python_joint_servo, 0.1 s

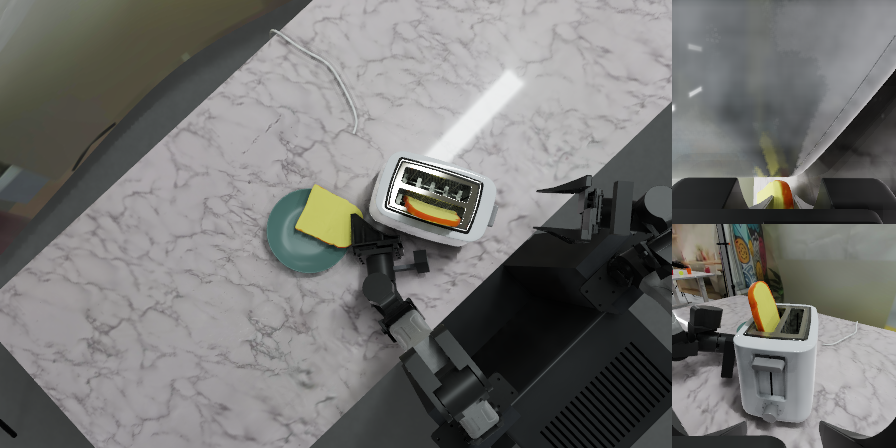R joints -14 29 14 1 -52 -11, 235 -148 143, 77 63 -14, 63 -77 0, 68. L joints -7 122 40 63 31 90, 474 117 24, 75 -61 -27, -31 4 -95, 18. Camera 433 193 1320, 5 -3 -100, -70 -72 -1
right.servo_j([-0.239, 0.503, 0.238, 0.026, -0.915, -0.188])
right.gripper.move(0.068)
left.servo_j([-0.117, 2.122, 0.698, 1.106, 0.548, 1.573])
left.gripper.move(0.018)

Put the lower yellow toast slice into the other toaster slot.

left.servo_j([-0.109, 2.197, 0.670, 1.370, 0.569, 1.507])
left.gripper.move(0.006)
